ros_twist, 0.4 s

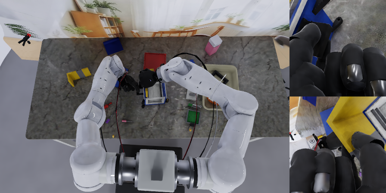R 474 55 196, 27 6 -96, 11 -99 -3, 9, tips -2 -135 206, 2 -143 192, -25 -123 111, 3 -113 108, 6 -116 93. L 449 92 83, -37 -92 -15, 8 13 -99, 10, tips 24 145 192, 31 158 180, -4 137 98, 19 125 96, 23 129 78. Camera -14 32 1277, 34 2 -94, 4 -100 0

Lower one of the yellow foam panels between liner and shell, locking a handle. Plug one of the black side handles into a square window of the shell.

right_twist: {linear: {x: 0.003, y: 0.002, z: -0.014}, angular: {x: 0.00, y: 0.00, z: 0.00}}
right_gripper: {position: 0.000}
right_thumb: {thumb_x: 0.000, thumb_y: 0.000, thumb_z: 0.000}
right_index: {index_x: 0.000, index_y: 0.000, index_z: 0.000}
right_middle: {middle_x: 0.000, middle_y: 0.000, middle_z: 0.000}
right_ring: {ring_x: 0.000, ring_y: 0.000, ring_z: 0.000}
right_little: {little_x: 0.000, little_y: 0.000, little_z: 0.000}
left_twist: {linear: {x: 0.000, y: -0.001, z: -0.001}, angular: {x: -0.01, y: 0.00, z: 0.01}}
left_gripper: {position: 0.000}
left_thumb: {thumb_x: 0.000, thumb_y: 0.000, thumb_z: 0.000}
left_index: {index_x: 0.000, index_y: 0.000, index_z: 0.000}
left_middle: {middle_x: 0.000, middle_y: 0.000, middle_z: 0.000}
left_ring: {ring_x: 0.000, ring_y: 0.000, ring_z: 0.000}
left_little: {little_x: 0.000, little_y: 0.000, little_z: 0.000}
